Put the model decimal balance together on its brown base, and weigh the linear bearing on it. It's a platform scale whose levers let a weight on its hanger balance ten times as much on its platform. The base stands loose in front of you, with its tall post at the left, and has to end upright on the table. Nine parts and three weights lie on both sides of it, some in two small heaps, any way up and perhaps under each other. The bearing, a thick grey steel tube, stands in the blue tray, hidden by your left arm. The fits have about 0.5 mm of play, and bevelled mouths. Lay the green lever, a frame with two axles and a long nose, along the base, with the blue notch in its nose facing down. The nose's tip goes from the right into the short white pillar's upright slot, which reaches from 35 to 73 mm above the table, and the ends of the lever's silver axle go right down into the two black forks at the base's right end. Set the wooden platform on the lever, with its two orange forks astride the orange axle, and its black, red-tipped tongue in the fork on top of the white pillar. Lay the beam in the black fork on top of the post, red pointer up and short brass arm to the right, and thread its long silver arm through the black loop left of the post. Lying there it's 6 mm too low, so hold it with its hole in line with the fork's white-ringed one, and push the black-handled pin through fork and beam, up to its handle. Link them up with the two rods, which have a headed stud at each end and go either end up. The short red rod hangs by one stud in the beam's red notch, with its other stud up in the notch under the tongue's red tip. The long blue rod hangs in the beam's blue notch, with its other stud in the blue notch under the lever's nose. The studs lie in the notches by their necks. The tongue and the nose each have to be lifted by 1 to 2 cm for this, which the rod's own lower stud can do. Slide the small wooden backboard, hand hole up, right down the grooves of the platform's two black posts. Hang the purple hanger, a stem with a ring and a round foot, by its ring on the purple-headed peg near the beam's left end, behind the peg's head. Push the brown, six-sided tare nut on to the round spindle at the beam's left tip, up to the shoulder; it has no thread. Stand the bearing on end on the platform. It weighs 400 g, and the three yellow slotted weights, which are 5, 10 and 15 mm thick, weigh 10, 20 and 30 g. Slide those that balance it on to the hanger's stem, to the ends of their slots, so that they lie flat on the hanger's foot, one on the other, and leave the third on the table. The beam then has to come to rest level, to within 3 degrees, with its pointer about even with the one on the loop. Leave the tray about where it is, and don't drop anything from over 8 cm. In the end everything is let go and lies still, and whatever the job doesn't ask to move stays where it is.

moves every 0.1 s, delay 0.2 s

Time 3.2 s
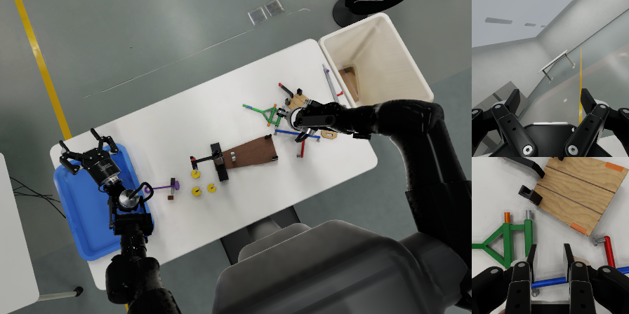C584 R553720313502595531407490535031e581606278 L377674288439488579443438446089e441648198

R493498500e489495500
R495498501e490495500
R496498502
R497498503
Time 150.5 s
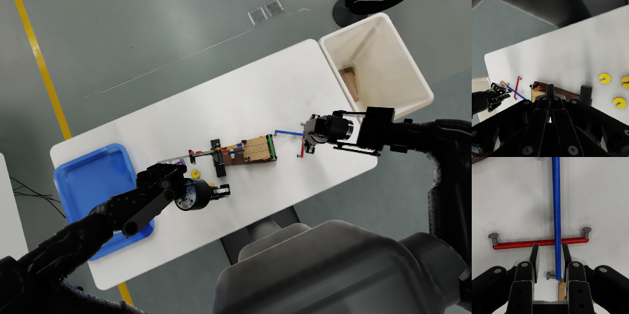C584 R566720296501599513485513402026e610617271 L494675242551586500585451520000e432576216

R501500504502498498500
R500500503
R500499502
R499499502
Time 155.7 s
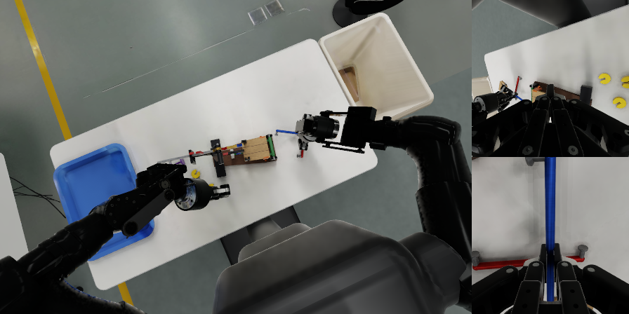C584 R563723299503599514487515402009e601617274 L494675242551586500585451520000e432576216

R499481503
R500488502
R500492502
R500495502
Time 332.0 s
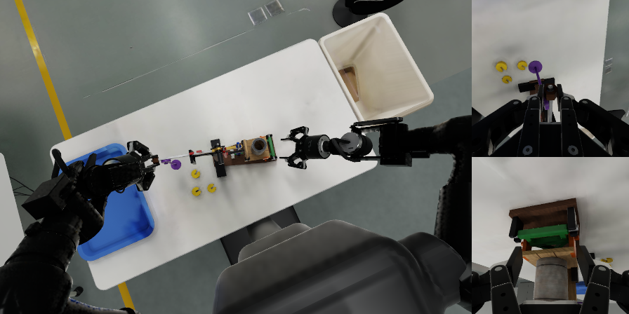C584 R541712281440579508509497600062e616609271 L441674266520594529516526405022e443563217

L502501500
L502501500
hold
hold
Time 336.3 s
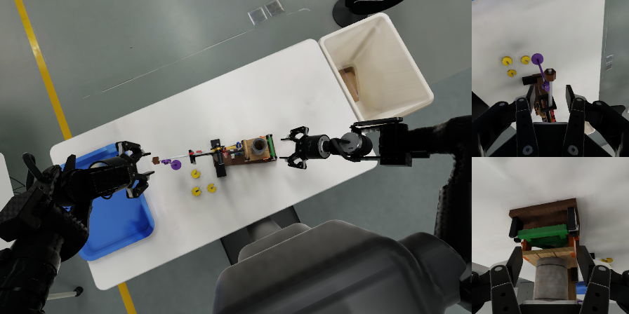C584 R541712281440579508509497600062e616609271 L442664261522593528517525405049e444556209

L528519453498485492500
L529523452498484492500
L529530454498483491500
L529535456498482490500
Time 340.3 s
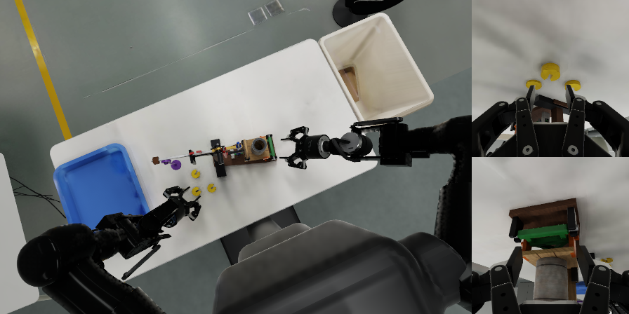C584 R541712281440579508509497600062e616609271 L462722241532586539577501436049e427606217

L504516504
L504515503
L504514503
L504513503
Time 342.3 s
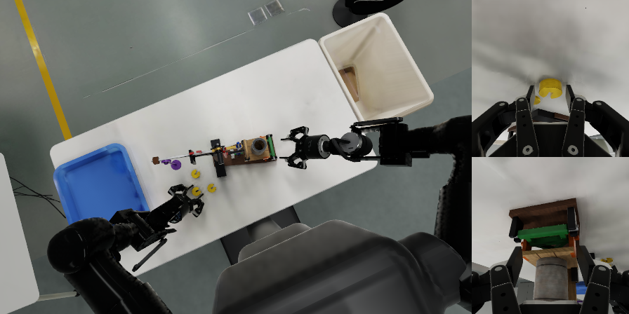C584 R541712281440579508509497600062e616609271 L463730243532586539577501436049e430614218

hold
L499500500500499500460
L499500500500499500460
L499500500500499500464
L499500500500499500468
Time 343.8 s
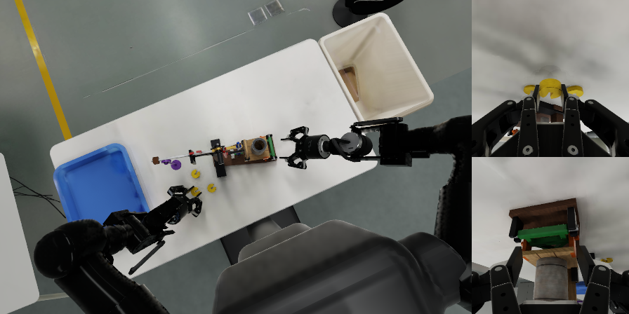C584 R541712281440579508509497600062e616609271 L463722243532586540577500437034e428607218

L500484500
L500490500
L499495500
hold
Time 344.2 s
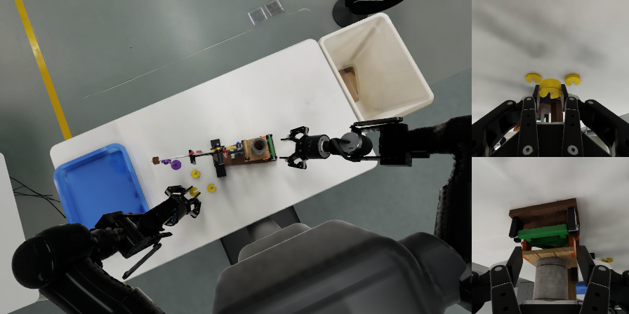C584 R541712281440579508509497600062e616609271 L463717243532586540577500437034e427601218

hold
L500503500
L500504500
L500504500
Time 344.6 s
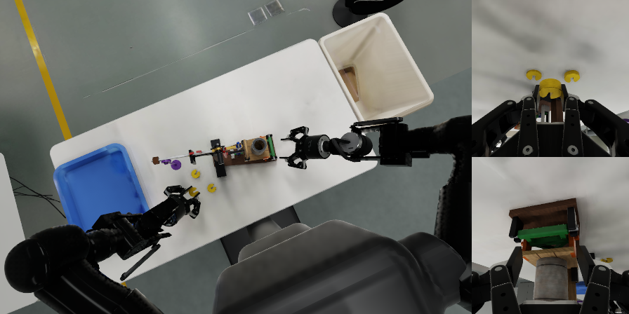C584 R541712281440579508509497600062e616609271 L463716243532586540577501436034e427600217

L500504500
L501503499
L502502499
hold
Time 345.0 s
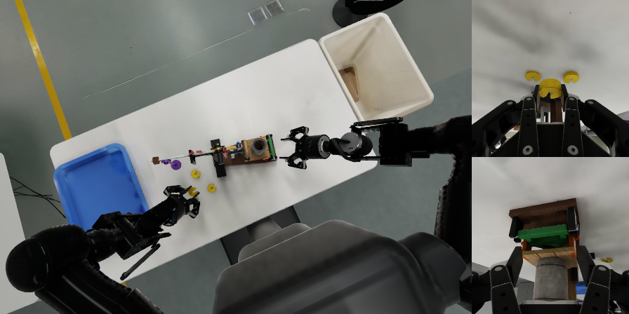C584 R541712281440579508509497600062e616609271 L463716243532586539577501436034e427600217

hold
hold
hold
hold
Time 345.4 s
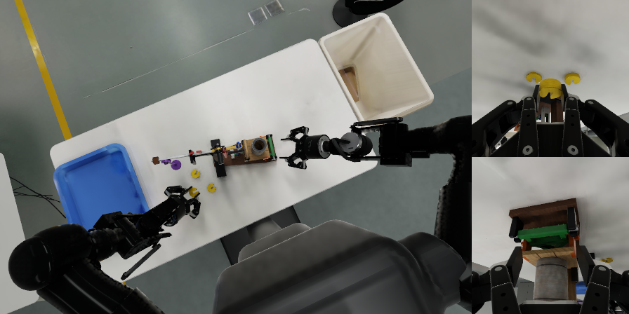C584 R541712281440579508509497600062e616609271 L463717243532586539577501436034e427601218

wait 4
L499499501
L498500501
hold
hold
hold
L489481508500494500490
L479462515500487500490
L468451524499480500490
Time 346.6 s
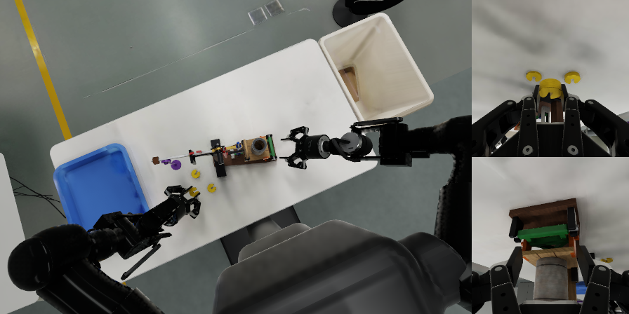C584 R541712281440579508509497600062e616609271 L462715244531586540578501437034e426598216

L459446530499474500490
L459457531500474499490
L463468530500475499490
L469480526500479499490
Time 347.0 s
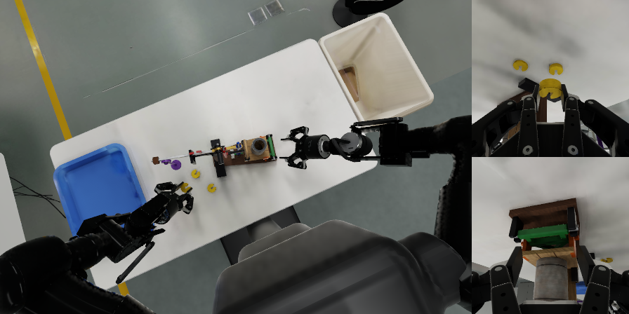C584 R541712281440579508509497600062e616609271 L455706249524586544586502449034e425592213

L474487522500482499490
L478492518500485499490
L486495516500489499490
L492497515500493499490
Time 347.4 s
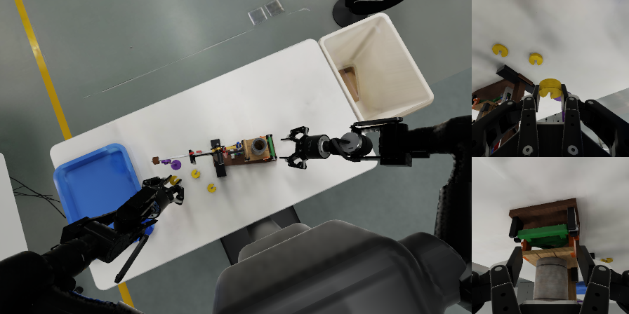C584 R541712281440579508509497600062e616609271 L448702254518586547593501464034e424588210

L496499514500495500490
L499499513500497500490
L502500511
L503501511
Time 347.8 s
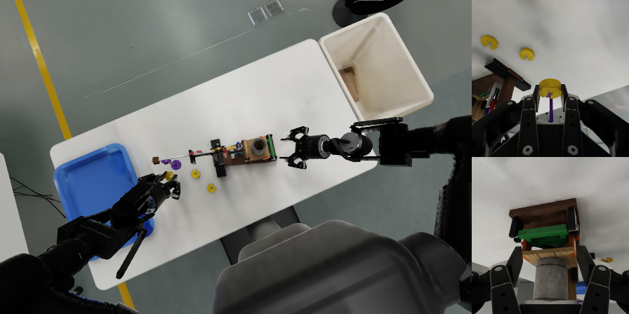C584 R541712281440579508509497600062e616609271 L445701258515586549595501469034e424587210

L503501510
L503501508
L503501505
L503501502
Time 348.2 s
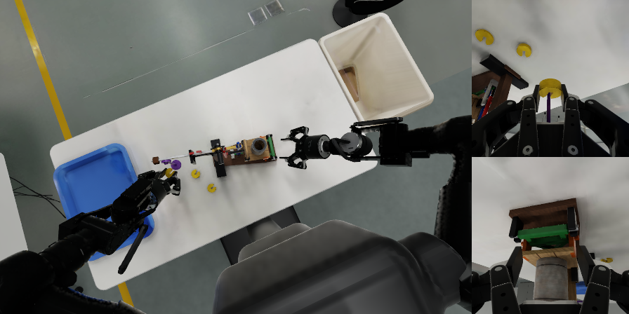C584 R541712281440579508509497600062e616609271 L445701260514586549595501470034e424588211

L503501501
L503502500
L502502500
L502501499
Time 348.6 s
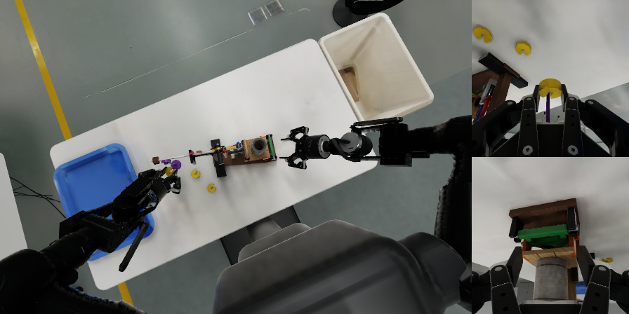C584 R541712281440579508509497600062e616609271 L446701261514586549595501470034e424588212

L501501499
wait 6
L501500502
L502500505500499499490
L503500508
L504500511
L505500513
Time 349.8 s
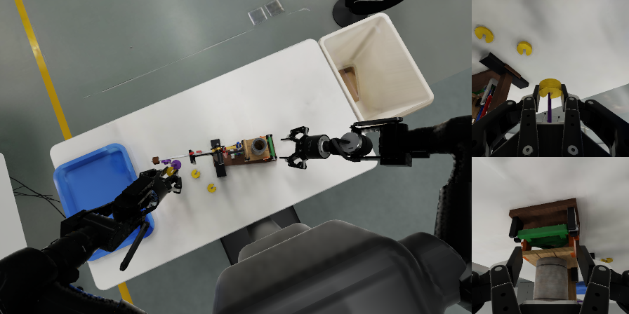C584 R541712281440579508509497600062e616609271 L446701261515586548595500470034e425588212

L505500514
L505500515
L505500515
L504500512
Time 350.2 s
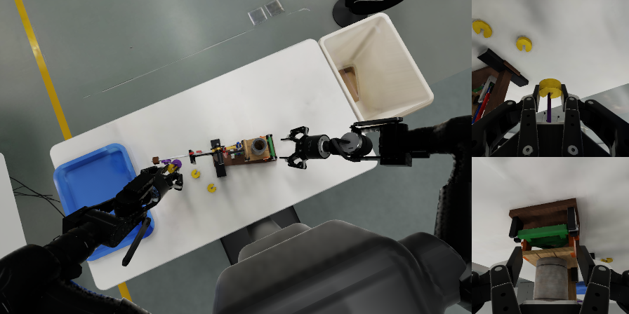C584 R541712281440579508509497600062e616609271 L447701264515586549596500471034e425589214

L504501511
L504501510
L503501509
L502503506
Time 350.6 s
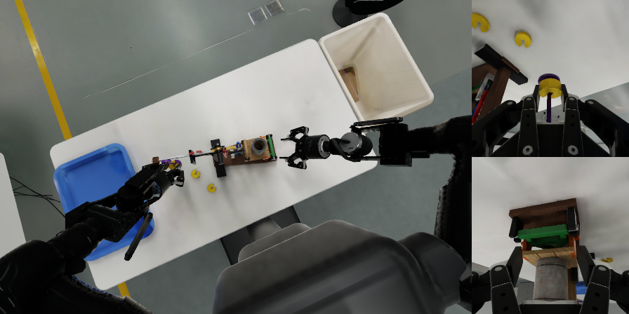C584 R541712281440579508509497600062e616609271 L448701266515586549596500471034e426589215

L501505504
L501506502
L500507502
L500506502
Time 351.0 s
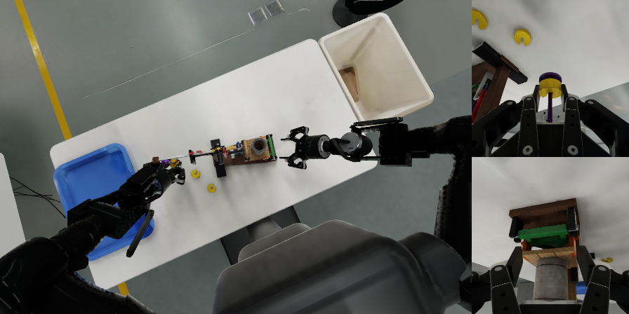C584 R541712281440579508509497600062e616609271 L449702267515586548596500471034e427590216

L500504502
L500502502
hold
hold
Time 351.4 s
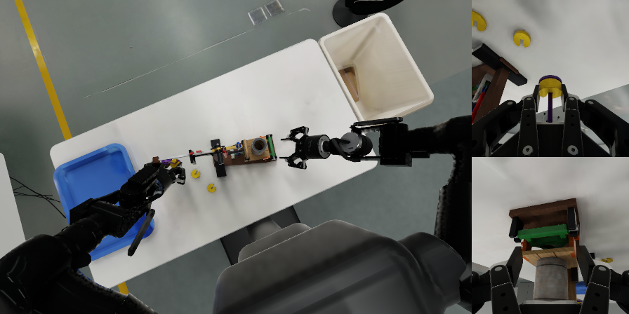C584 R541712281440579508509497600062e616609271 L449703267515586548596500471034e427591216

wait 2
L501500501501500500514
L501500501500500500513
L500500500500500500511
hold
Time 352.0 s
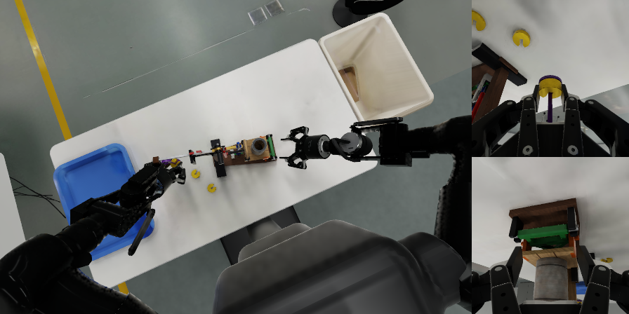C584 R541712281440579508509497600062e616609271 L449704268515586549596500471044e427591217

hold
hold
hold
L498493496
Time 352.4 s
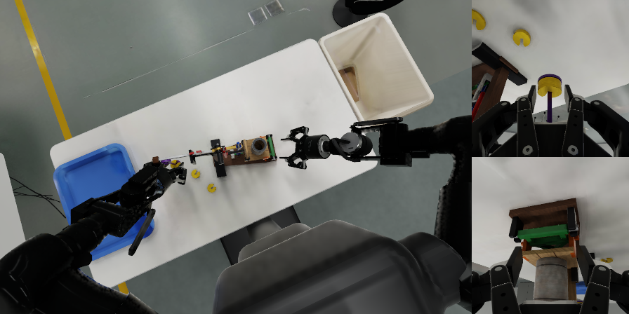C584 R541712281440579508509497600062e616609271 L449704268515586549596500471045e427591216

L497487492
L495474485
L492463480
L493468482
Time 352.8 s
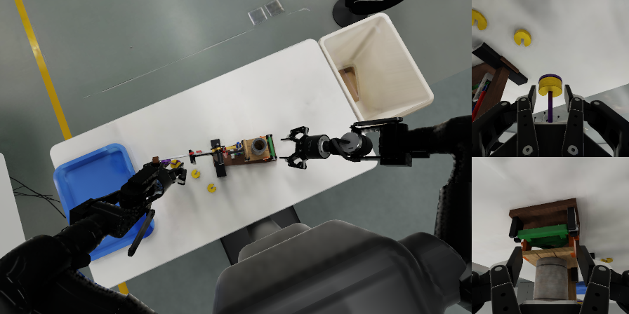C584 R541712281440579508509497600062e616609271 L448701266515586549596500471045e426589214

L495475486
L497484491
L499490494
L499494496
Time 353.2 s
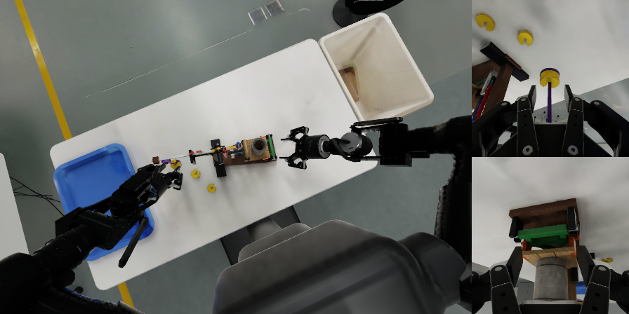C584 R541712281440579508509497600062e616609271 L447695263515586549596500471045e425584211

L499496498
L499498499
hold
hold
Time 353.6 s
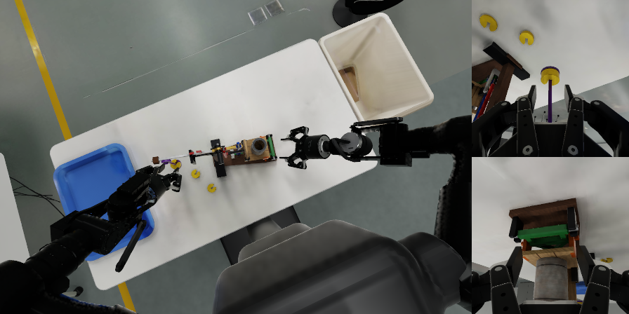C584 R541712281440579508509497600062e616609271 L447694262515586549596500471045e425583210

hold
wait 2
L503501487500500500507
L506502474500500500507
L515509467502506499505
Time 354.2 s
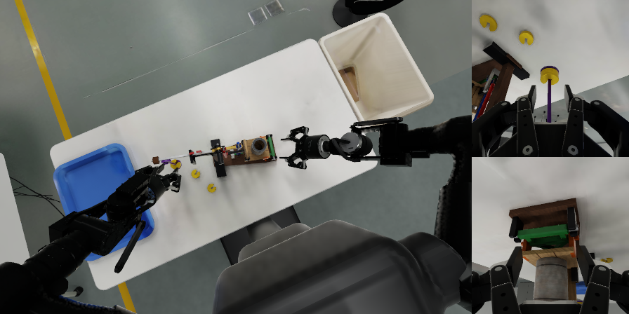C584 R541712281440579508509497600062e616609271 L447694262515586548596500471049e424582209

L522516466504511497500
L530524470506517496500
L535530474507521494500
L539534477508524494500
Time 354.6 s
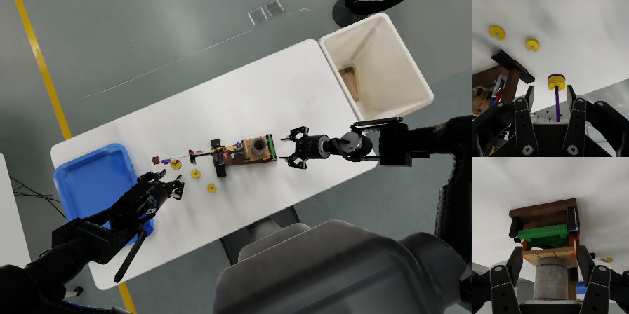C584 R541712281440579508509497600062e616609271 L451697255519585549593500464052e423585209

L541536480508526493500
L543537481509527493500
L544538482509528492500
L535530485507522493500e500541503
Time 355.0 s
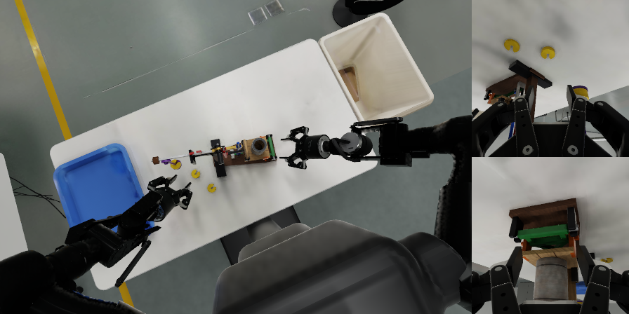C584 R541712281440579508509497600062e616609271 L458704252530581550586499449052e423592211

L534529486506521494500e499540500
L531526487506519494500
L529525489506518495500
L523519491505514496500
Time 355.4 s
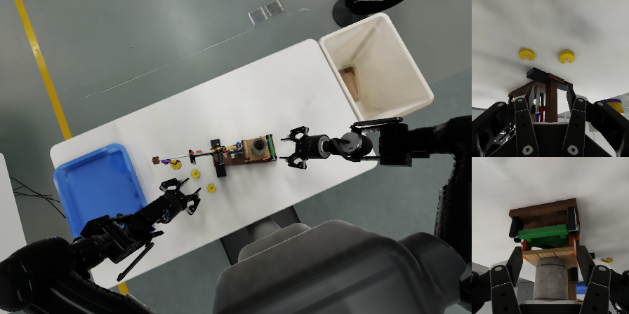C584 R541712281440579508509497600062e616609271 L465711248543577548576499434052e424601212

L521517492504513496500
L518515493503511496500e499524493
L517513494503510496500e498523491
L515512495503509497500
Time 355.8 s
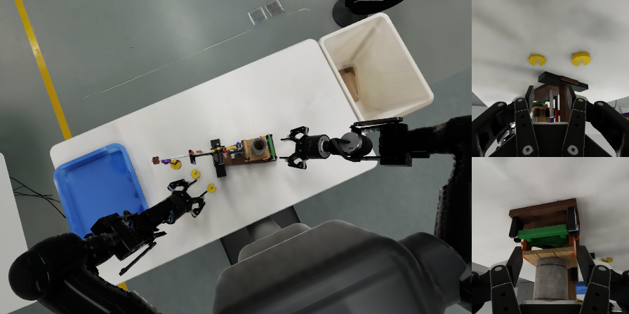C584 R541712281440579508509497600062e616609271 L471716246551574545567499426052e424608212

L512510495502507498500
L509509496502506498500
L509509496502506498500e498515491
L509508497502506498500e498515491
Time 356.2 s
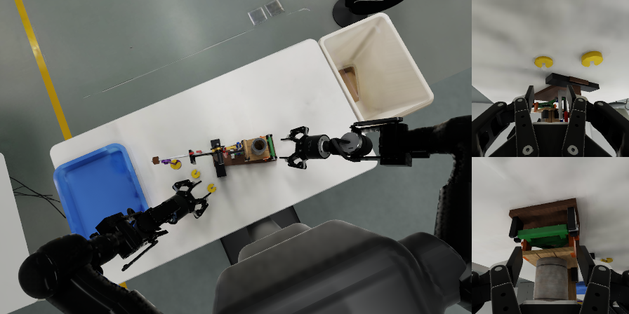C584 R541712281440579508509497600062e616609271 L473718246554572543563500422052e424611211

L509507497502505498500
L506505498501503499500
L503504498
L502502499
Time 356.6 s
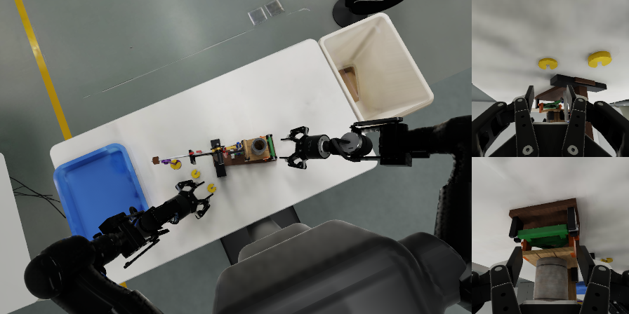C584 R541712281440579508509497600062e616609271 L475719245557570542559500419052e423614210

L501501499
hold
hold
hold
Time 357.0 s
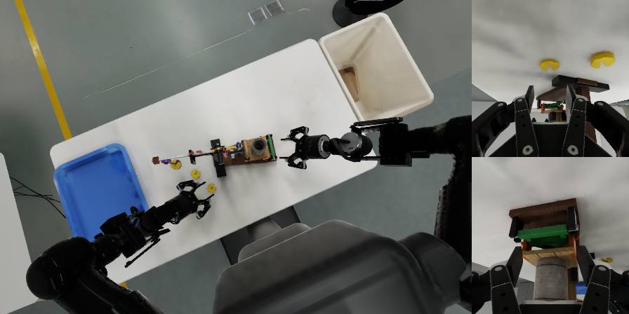C584 R541712281440579508509497600062e616609271 L476720245558570541558500419052e423615209

hold
hold
hold
L502508501
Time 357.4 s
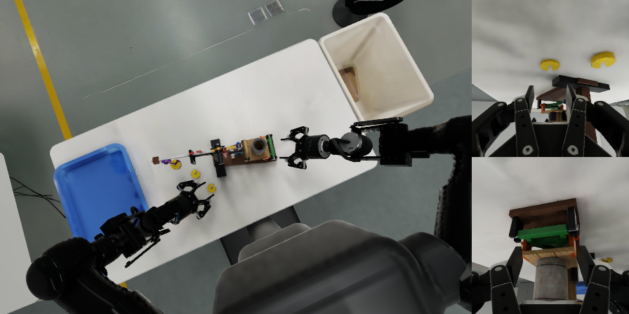C584 R541712281440579508509497600062e616609271 L476720245558570542559500419052e424616209

L504514503
L506519504
L507516504
L507515504e504518496
L507514503e503518494
L506514503
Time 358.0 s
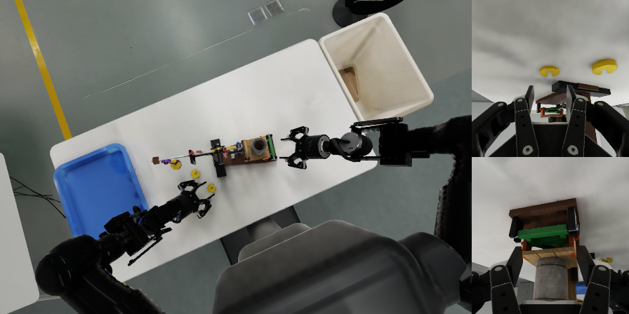C584 R541712281440579508509497600062e616609271 L476724245557571542559500419052e425619209

L505513502
L504512502
L504511502
L504509502
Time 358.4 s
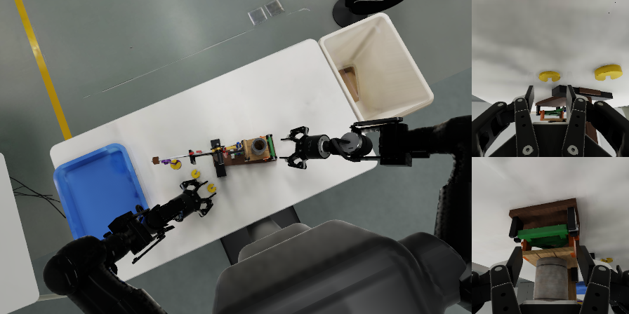C584 R541712281440579508509497600062e616609271 L477727246558570542559500419052e425622208

L504508502
L504508502e502510495
L504506501e501509494
L503504501
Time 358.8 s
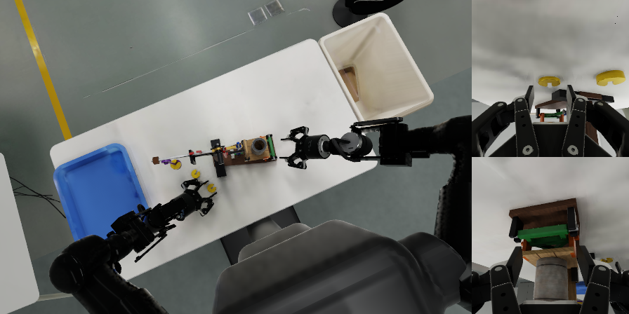C584 R541712281440579508509497600062e616609271 L478729246558570542559500419052e426624208

L502503500
L501501500
hold
hold
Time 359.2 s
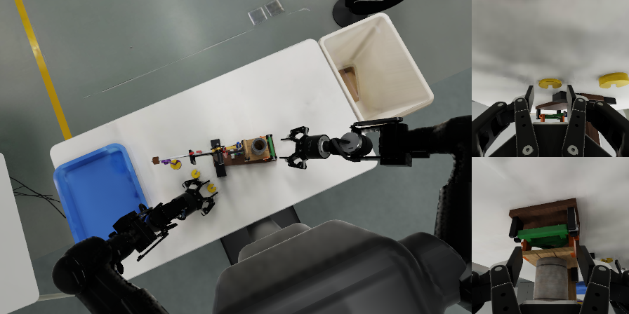C584 R541712281440579508509497600062e616609271 L478730246558570542559500419052e426626207

L500500500500500500460
L500500501500500500460
L500500501500500500461
L500500500500500500469
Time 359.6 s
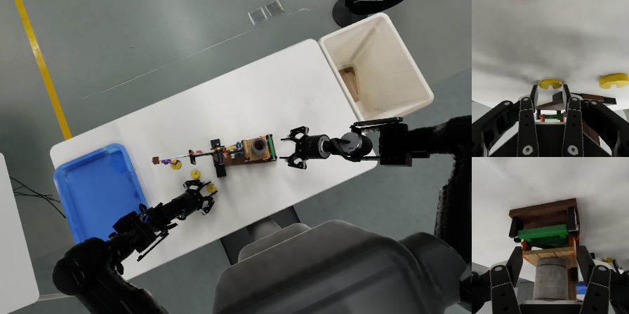C584 R541712281440579508509497600062e616609271 L478730246558570542559500419033e426626206

L500500500500500500469
L500500500500500500469
L500494500
L500488500
L500478500
L500469501
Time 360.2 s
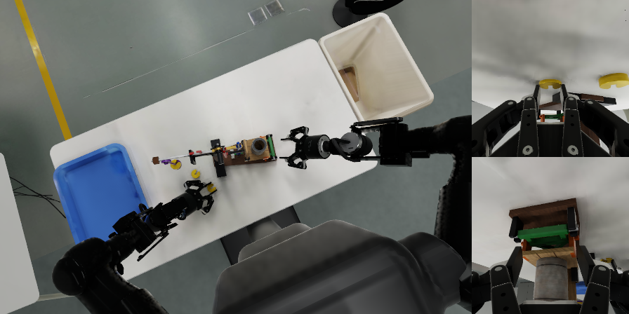C584 R541712281440579508509497600062e616609271 L478729246558570541558500419033e426625206

L500462501
L500457500
L500465500
L500474500
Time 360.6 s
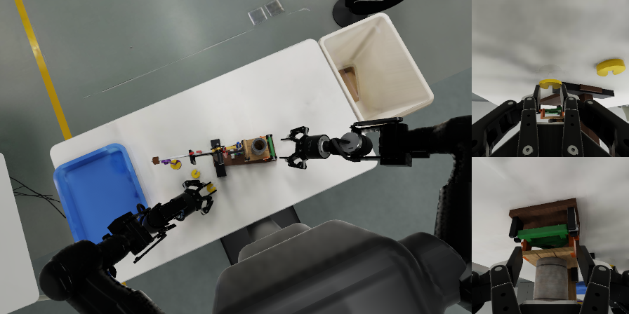C584 R541712281440579508509497600062e616609271 L478723247558570542559500419033e423620206

L500483500
L500489500
L500493500
L500496500
